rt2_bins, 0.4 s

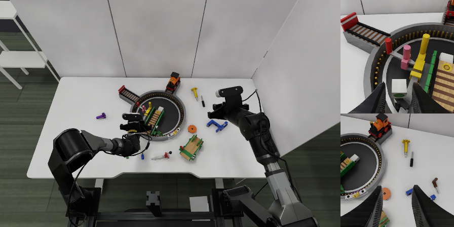R 294 -235 320, 70 19 -68, 26 -97 0, 32. L 353 102 94, 86 -2 -51, -1 -100 1, 28. Camera -106 -36 939, 51 -2 -86, 1 -100 3

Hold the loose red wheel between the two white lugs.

0 91 152 120 107 129 182 182 115 135 147 87 138 130 148
